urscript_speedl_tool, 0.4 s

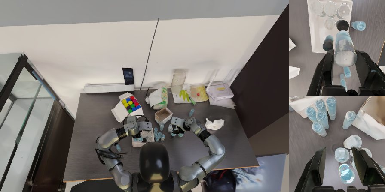R 186 960 404, -51 85 16, 31 1 95, 40. L -40 913 351, 14 99 -5, 7 -6 -100, 30. Camera 1092, 0 82 57, 100 0 0

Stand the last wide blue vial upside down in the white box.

speedl(in_tool([-0.011, 0.007, 0.003, -0.02, -0.11, 0.04]), a=5) # right
rq_move(133) # right
speedl(in_tool([-0.003, 0.000, 0.001, 0.02, -0.12, 0.00]), a=5) # left
rq_move(198) # left
